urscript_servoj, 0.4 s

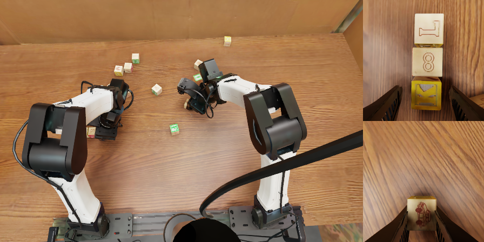R joints 17 120 76 -25 -20 -41, 415 -58 21, 21 43 -88, 88 -47 -1, 29. L joints -9 112 66 -50 -25 -101, 318 268 24, -3 42 -91, 100 0 -3, 55. Camera -16 5 815, 42 -3 -91, -5 -100 1
servoj([0.3032, 2.1025, 1.3192, -0.4379, -0.3565, -0.7102]) # right
rq_move(179) # right
servoj([-0.1644, 1.9572, 1.1467, -0.8682, -0.4349, -1.7660]) # left
rq_move(111) # left

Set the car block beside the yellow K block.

servoj([0.3739, 2.0305, 1.4440, -0.6251, -0.3371, -0.6619]) # right
rq_move(255) # right
servoj([-0.1549, 1.8762, 1.2456, -1.0245, -0.4301, -1.7375]) # left
rq_move(109) # left
